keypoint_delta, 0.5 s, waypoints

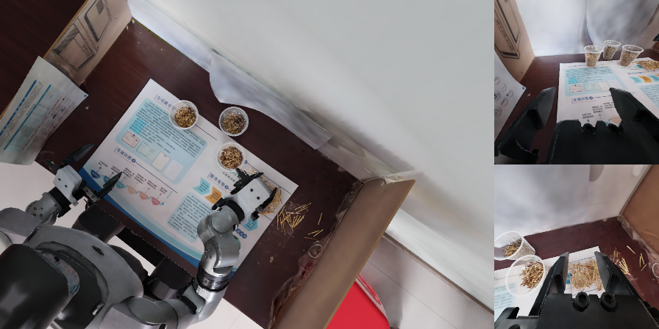R 30 1098 43, 59 62 52, 65 3 -76, 39. L -324 1111 93, 68 30 66, 70 1 -72, 81. Camera 1187, -1 100 8, 100 1 0

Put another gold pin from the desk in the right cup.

R545544509588490410521491373
